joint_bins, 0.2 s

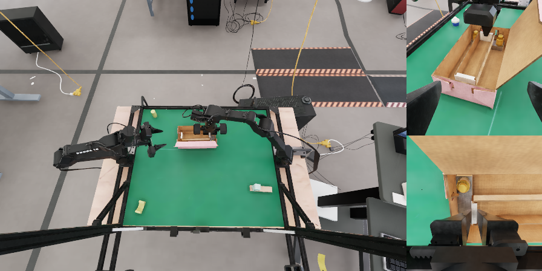R joints -18 132 115 -73 0 70, 142 -34 65, 0 1 -100, -2 100 1, 8. L joints 18 24 16 -16 -2 0, 79 225 154, 29 -86 -42, -95 -32 0, 79. Camera -302 -5 1027, 41 1 -91, 1 -100 -1

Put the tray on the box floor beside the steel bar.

128 130 119 139 128 128 0 128 128 128 128 128 128 252
